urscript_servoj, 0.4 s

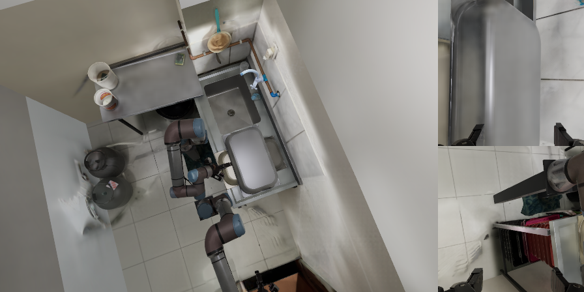R joints 5 -74 62 -53 -84 -76, 198 -758 346, 8 41 -91, 16 89 42, 77. L joints -13 -84 106 86 39 -202, 269 -46 287, 80 -1 -59, 59 0 80, 76. Camera 161 -149 1784, 6 17 -98, 94 -34 0
servoj([0.0795, -1.2941, 1.0785, -0.9275, -1.4671, -1.3291]) # right
rq_move(32) # right
servoj([-0.2337, -1.4682, 1.8481, 1.5050, 0.6723, -3.5246]) # left
rq_move(33) # left

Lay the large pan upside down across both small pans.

servoj([-0.2325, -1.4691, 1.8459, 1.5120, 0.6729, -3.5233]) # left
rq_move(34) # left
